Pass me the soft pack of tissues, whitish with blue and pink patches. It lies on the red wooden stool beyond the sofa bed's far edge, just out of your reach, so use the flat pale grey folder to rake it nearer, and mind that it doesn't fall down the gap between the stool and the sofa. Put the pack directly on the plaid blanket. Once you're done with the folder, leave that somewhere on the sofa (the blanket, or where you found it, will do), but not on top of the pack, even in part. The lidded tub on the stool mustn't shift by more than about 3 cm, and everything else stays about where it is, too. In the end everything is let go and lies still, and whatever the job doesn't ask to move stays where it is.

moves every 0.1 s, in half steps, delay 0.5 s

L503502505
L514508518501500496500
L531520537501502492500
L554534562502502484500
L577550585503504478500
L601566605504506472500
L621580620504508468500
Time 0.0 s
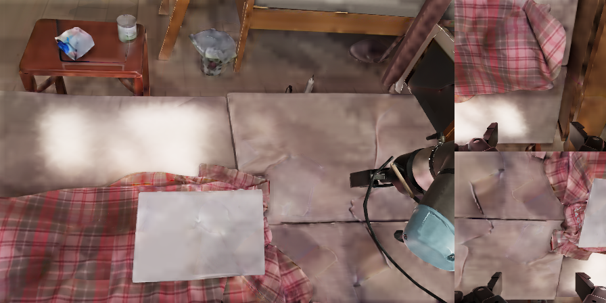C550 R595650358494588547401501487087 L384650338493588546401498489087

L642596629505508462500
L658608631504510458500
L670620626502512454500
L680630616501512452500
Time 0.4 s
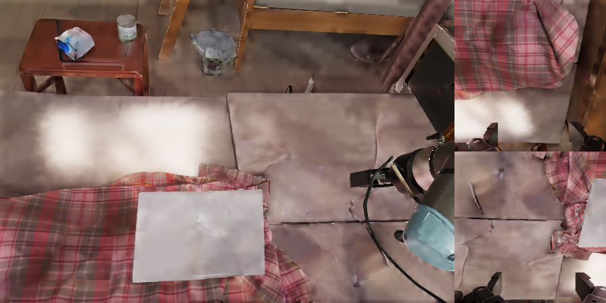C550 R595650358494588547401501487087 L389654344498588547401503490087

L686638602499514449500
L688642585499516449500
L687644564497518449500
L684644542495518449500
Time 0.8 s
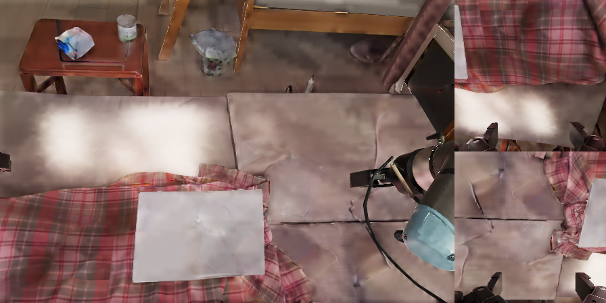C550 R595650358494588547401501487087 L405664359513586549402518493087

L675640518493520451500
L664634496492520453500
L650626478492520454500
L636616462492520458500
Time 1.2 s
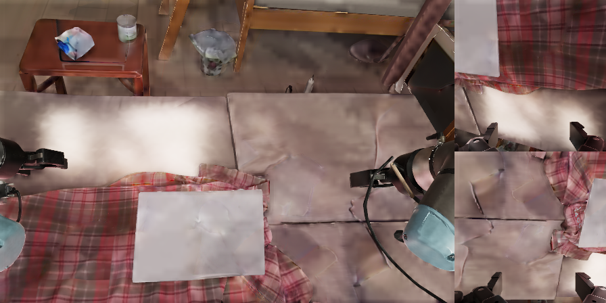C550 R595650358494588547401501487087 L430682374535581547409540499087

L620604452491520462500
L603592444491518466500
L585578443490518470500
L568564445491514475500
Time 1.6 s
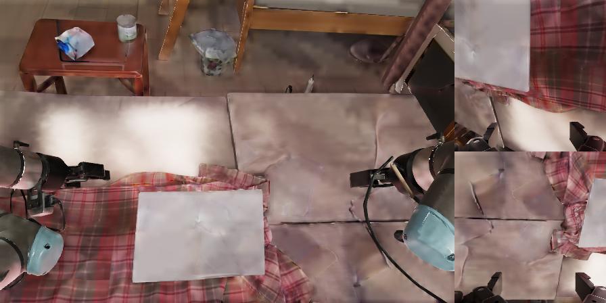C550 R595650358494588547401501487087 L448697377553574542417556505087

L553550453493512479500
L537536463494510485500
L524522475495506489500
L514514486497504494500
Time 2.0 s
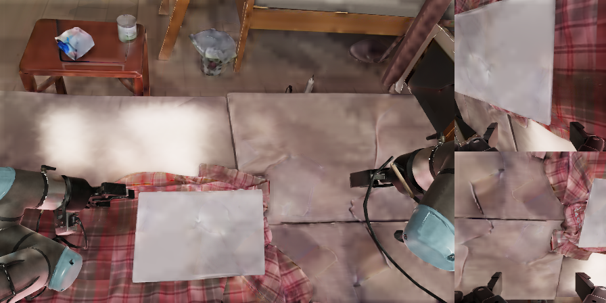C550 R595650358494588547401501487087 L463710372567565535428569509087

L507508491
L503504496
hold
hold
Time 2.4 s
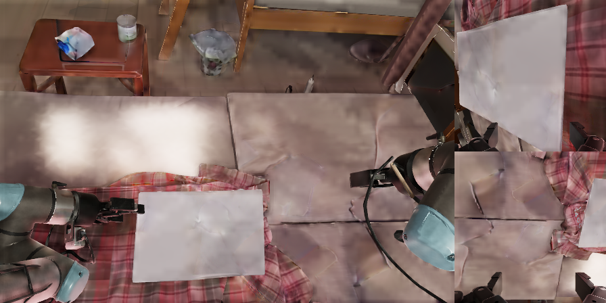C550 R595650358494588547401501487087 L471717366575559529436576510087

hold
hold
L503506510
L505512519502500500500
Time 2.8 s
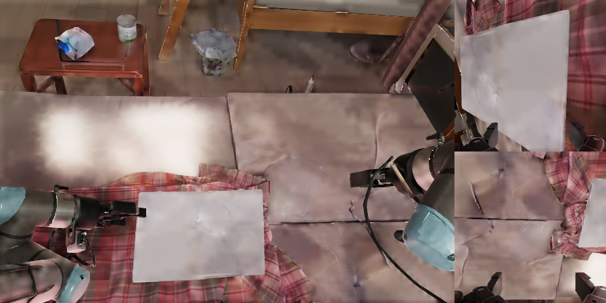C550 R595650358494588547401501487087 L472717365576558528437577510087

L509514523
L510516532504500499500
L511518536506500499500
L513520540506500499500
L511518534
L513520534
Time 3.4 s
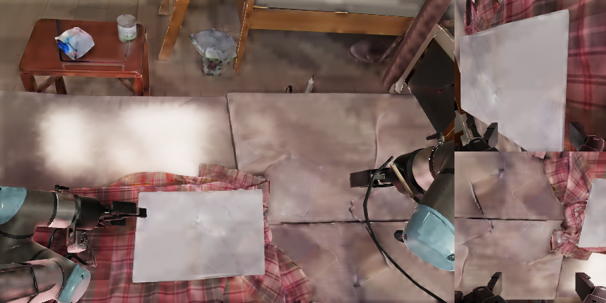C550 R595650358494588547401501487087 L472719366576558528437577510087

L515520534504500499500
L518520533
L522522529
L529524526
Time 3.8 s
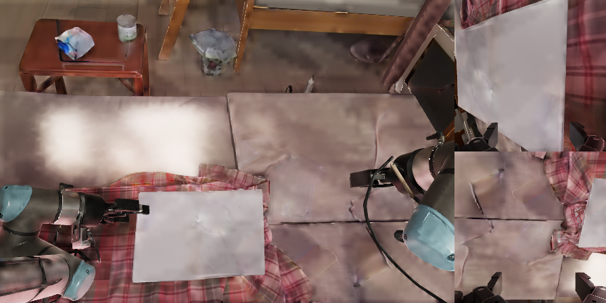C550 R595650358494588547401501487087 L473721370577557529438577512087

L528520520
L530522516
L532522515
L529518512
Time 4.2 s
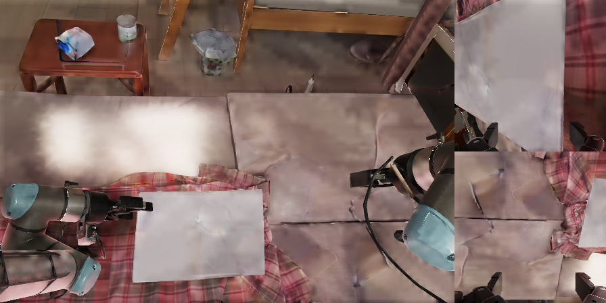C550 R595650358494588547401501487087 L475723373577557530438578513087

L523512511
L517508508
L509492505502500498500
L506476503
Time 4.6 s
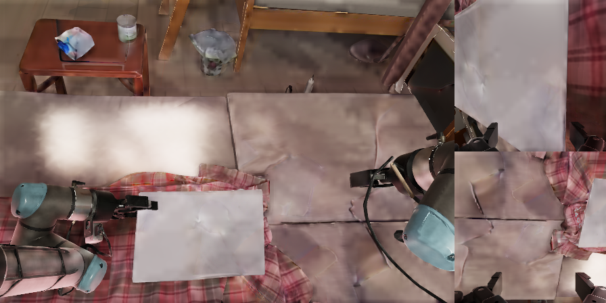C550 R595650358494588547401501487087 L478726376577556530438578513087

L502474502
L498464502501500494485
L494460501501502492485
L492460501501502492485
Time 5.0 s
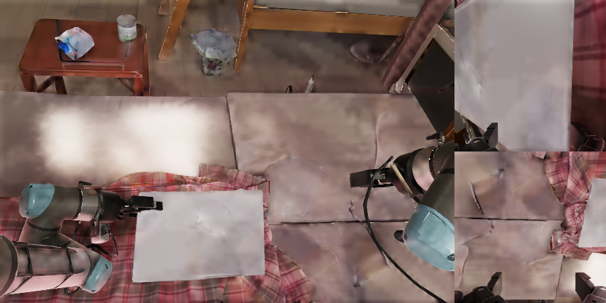C550 R595650358494588547401501487087 L481728377577556530438578513087

L488456500501502490490
L486454500501502490481
L486454500501502490483
L484452500502502488483
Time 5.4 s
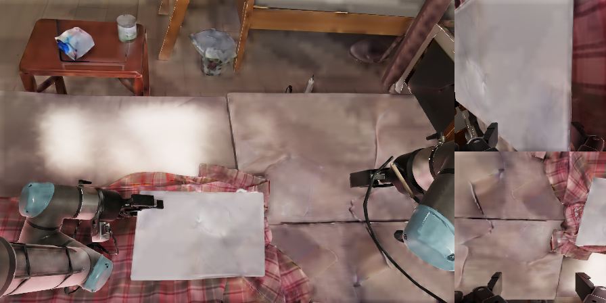C550 R595650358494588547401501487087 L481725377578555530440579513087

L486450502502502488483
L486454502502502488500
L488452502502502486487
L490450503502502486487
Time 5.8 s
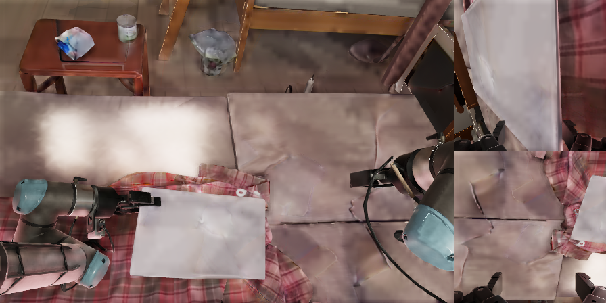C550 R595650358494588547401501487087 L480721377580552529442581514072

L492454501502502488487
L494454501502502488490
L494454501502502488500
L496462501501502492500
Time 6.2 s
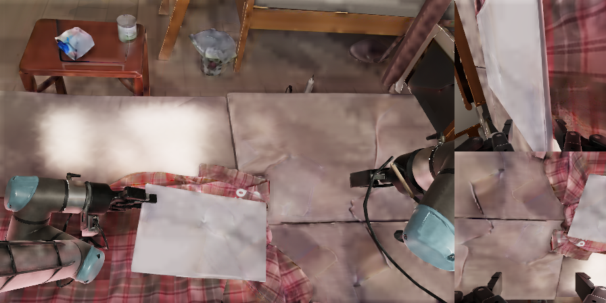C550 R595650358494588547401501487087 L478716377583548529446583514055

L498472502501502494500
L498482502
L500488502
L500492502
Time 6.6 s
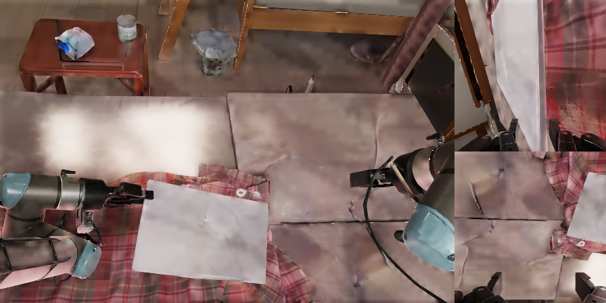C550 R595650358494588547401501487087 L477710377586543528451586515042

L500494500
L500494500
hold
hold
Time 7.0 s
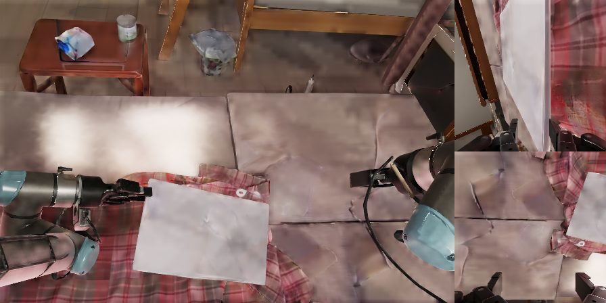C550 R595650358494588547401501487087 L476708377587541528453587515042

hold
hold
hold
hold
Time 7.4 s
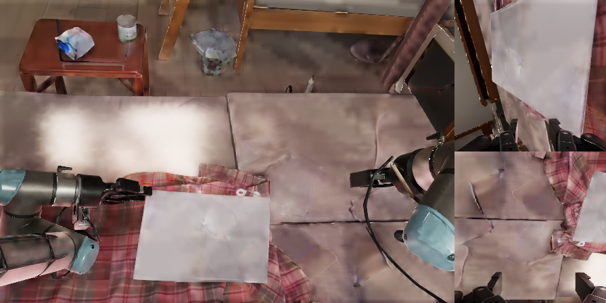C550 R595650358494588547401501487087 L476707377587541527454587516042

L500514498499500504540
L499526496501500510540
L497534494500500512540
L497540492500500516540
L497540492500500516531
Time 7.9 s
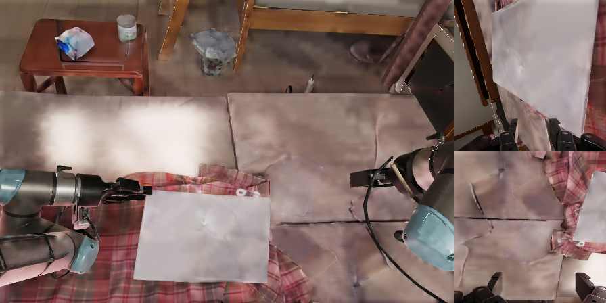C550 R595650358494588547401501487087 L476707377587541527454587516042

L497538492500500516516
L497536492500500514505
L497534492500502514505
L497532492500502512500
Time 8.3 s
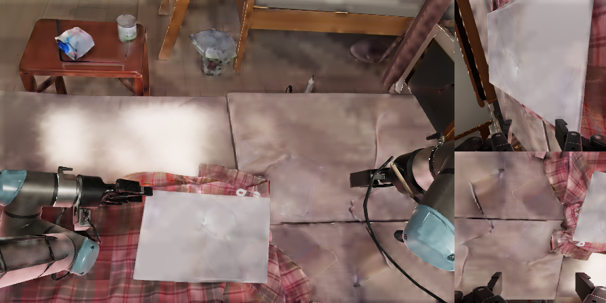C550 R595650358494588547401501487087 L476709376585544528451586516071

L497526494501502510500
L501522494499500508500
L503520496
L504518499
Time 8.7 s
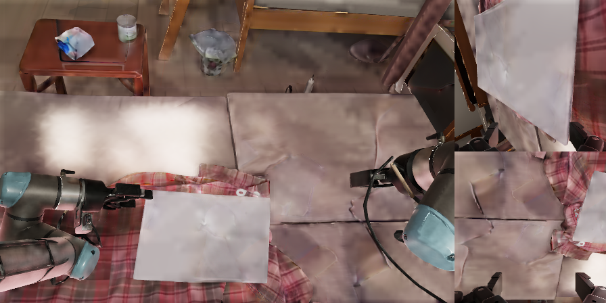C550 R595650358494588547401501487087 L476713376583549528446583516087

L506518499499500504500
L506518499
L506518499
L506518499
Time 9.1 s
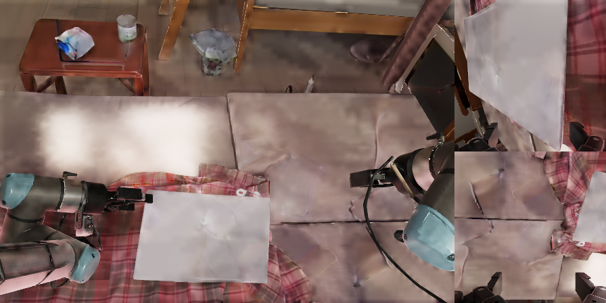C550 R595650358494588547401501487087 L475717375581553527442580516087

L506516499499500504500
L504516499
L504512499
L504512499
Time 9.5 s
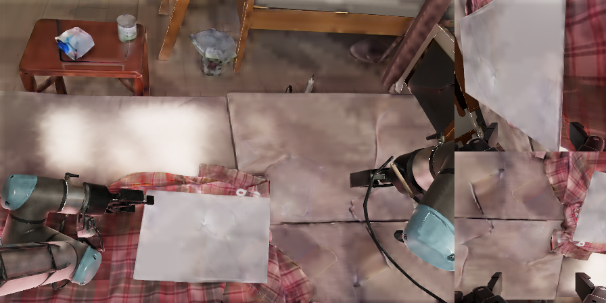C550 R595650358494588547401501487087 L476718375580554527441579516087

L504512501
L504512501
L504510501
L506510501
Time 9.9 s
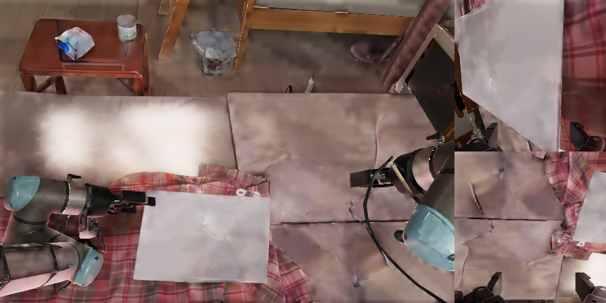C550 R595650358494588547401501487087 L477720375579555528440578516087

L506508503
L506508503
L506508503
L506508501
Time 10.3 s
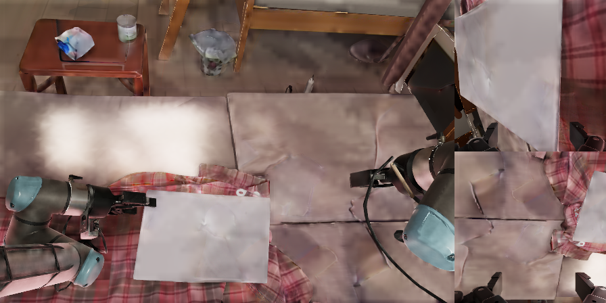C550 R595650358494588547401501487087 L477721375579555527440578516087

L506508501
L506508501
L504506501
L504504501
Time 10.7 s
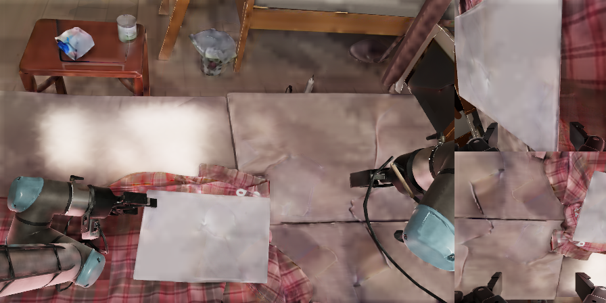C550 R595650358494588547401501487087 L478721375579555527440578516087

hold
hold
hold
hold
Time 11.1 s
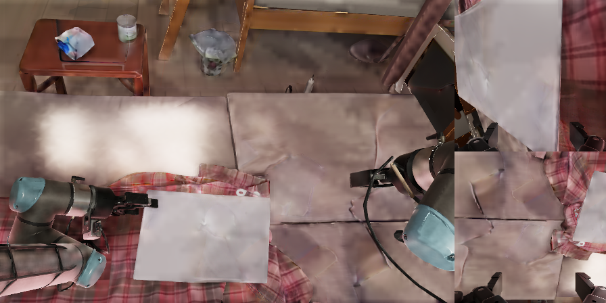C550 R595650358494588547401501487087 L478722375579555527440578516087

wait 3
L506504503
L513510506
L523516507
L529520510
L535524511
L537524513
L531520510
L523514507
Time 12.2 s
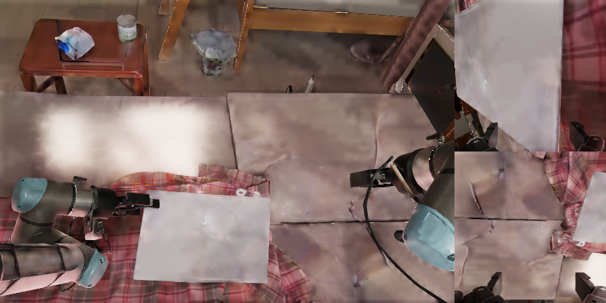C550 R595650358494588547401501487087 L479723376579555527440578516087

L518500502
L514486500
L504474499500500498486
L496464499501500496486
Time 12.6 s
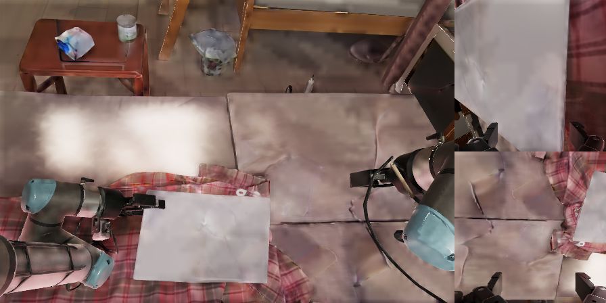C550 R595650358494588547401501487087 L484726377579555527440578516087

L492464499501500496486
L488460500501502494490
L484458500501502494479
L486464500501502494480
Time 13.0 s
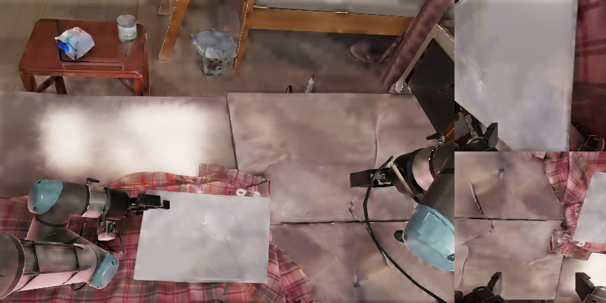C550 R595650358494588547401501487087 L486726377579555527440578516087

L484464502501502492480
L482462502501502492481
L480462501499502490460
L480464501499502490460
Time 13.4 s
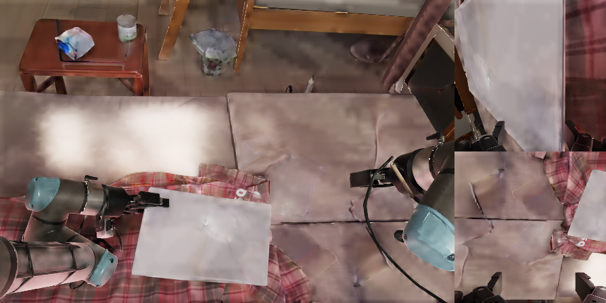C550 R595650358494588547401501487087 L485722377580554527441579516073

L482468502499502490460
L484472502499502492460
L488476500501500494460
L492480501501500496475
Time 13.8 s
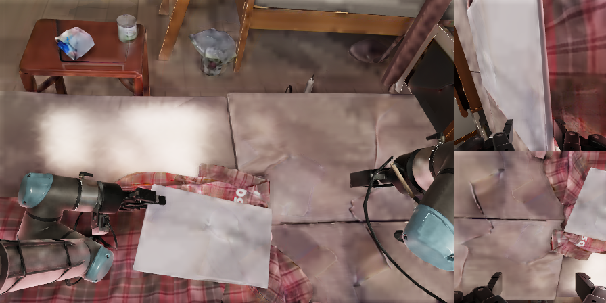C550 R595650358494588547401501487087 L483719377581552527443581517054

L496478501500500498477
L498472502500500498478
L500464502500500500478
L502458502
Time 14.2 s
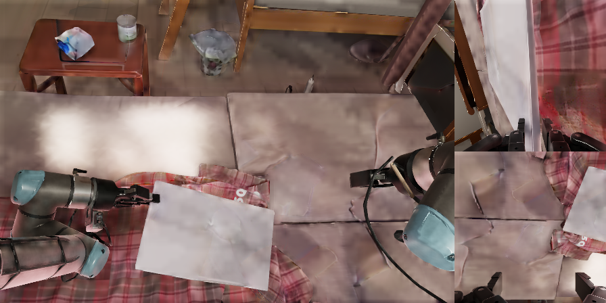C550 R595650358494588547401501487087 L481715378584548526447583517022

L502452502
L502458502
L504458503
L504456501
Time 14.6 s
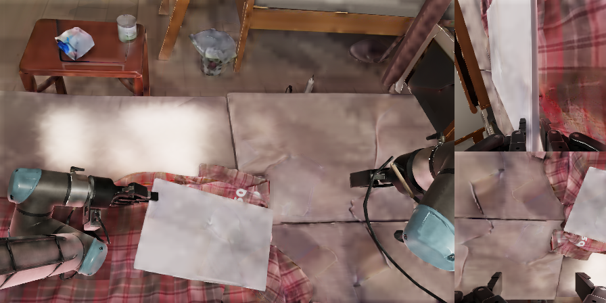C550 R595650358494588547401501487087 L480712378584548526448584517021

L504452501
L504458501
L502458502
L502456502
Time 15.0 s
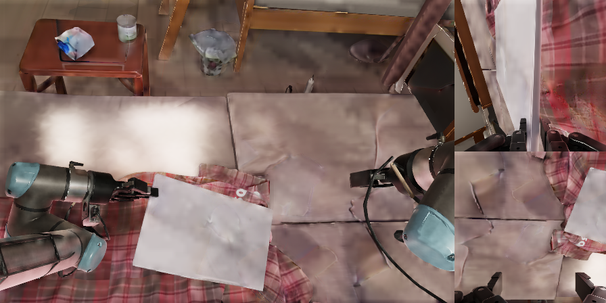C550 R595650358494588547401501487087 L481707378584548526447583517020

L502454502
L502458502
L501458506500496498490
L499456510501492496490
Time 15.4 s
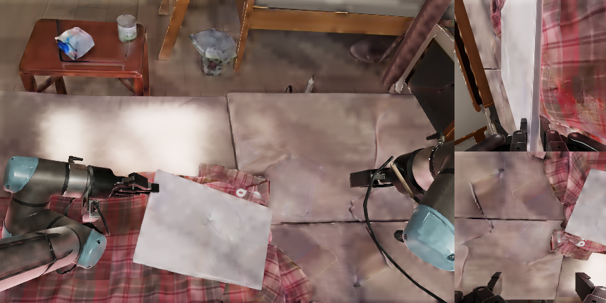C550 R595650358494588547401501487087 L481703378584548526447583517019

L496454514501488496490
L496452516501486496490
L496456514501486496490
L496454514501486496490
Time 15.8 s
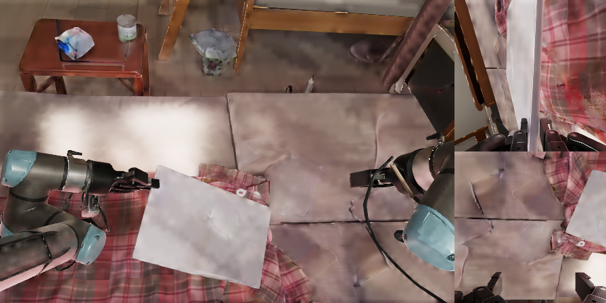C550 R595650358494588547401501487087 L481698379584548526447583517018

L494454515501484496490
L494452517503484496490
L494450517503482496490
L494454515503484496490
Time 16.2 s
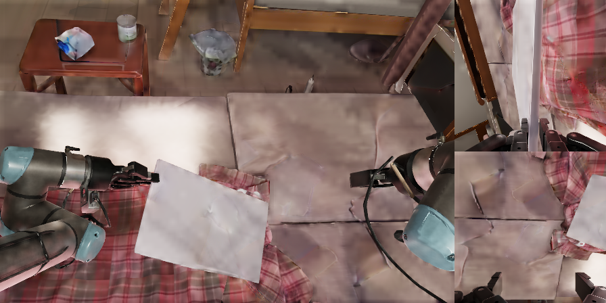C550 R595650358494588547401501487087 L481694380583547529448584514017

L494454515501484496490
L494454517501484494490
L494452517501484494490
L494454515501484494490
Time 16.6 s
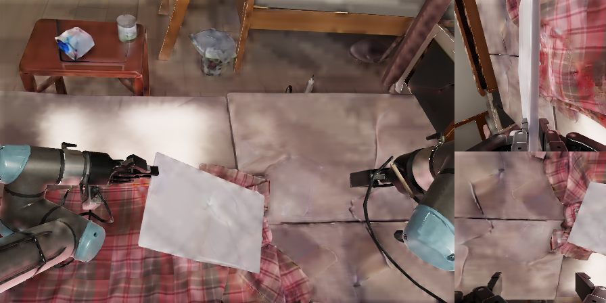C550 R595650358494588547401501487087 L480688382582545535448585511016

L496464512501488496490
L497474508500492498490
L499482504
L500488502
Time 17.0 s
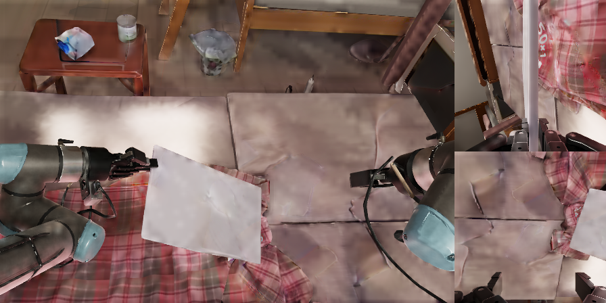C550 R595650358494588547401501487087 L480683384580544541449586507016

L500494500
L500496500
hold
hold
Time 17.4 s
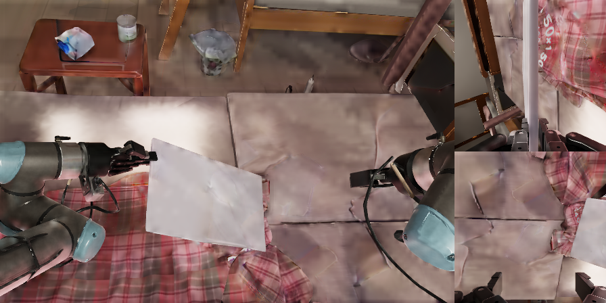C550 R595650358494588547401501487087 L479679386579543545450587505016

hold
hold
hold
hold
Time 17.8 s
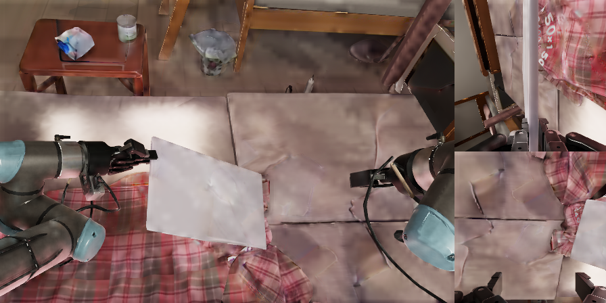C550 R595650358494588547401501487087 L479679386578543545450587505016

L502494500
L504486501500500502490
L508476503499498506490
L510466503497498508490
L511460506497498510490
L512460504497498510490
L512460504497498510490
L514458504497496510490
L513456506497496510490
L513456506497496510490
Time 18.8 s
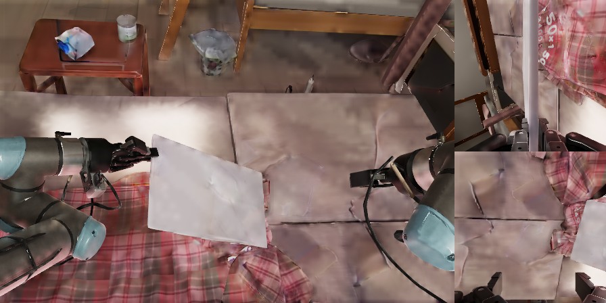C550 R595650358494588547401501487087 L480675386577545545448586504016

L513456506497496510490
L513456506497496510490
L513456506497498510490
L513456506497498510490
